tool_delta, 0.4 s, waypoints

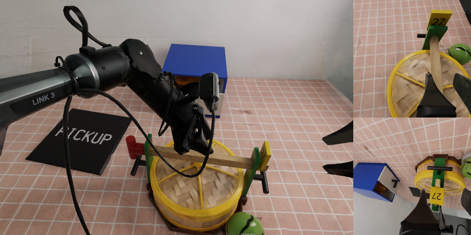R 286 303 237, -52 75 40, -36 23 -90, 55. L 66 329 289, 64 77 -8, -14 1 -99, 35. Camera 510, 1 67 74, 100 -1 0

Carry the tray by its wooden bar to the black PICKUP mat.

R500500500500500500501 L469505535498500501501
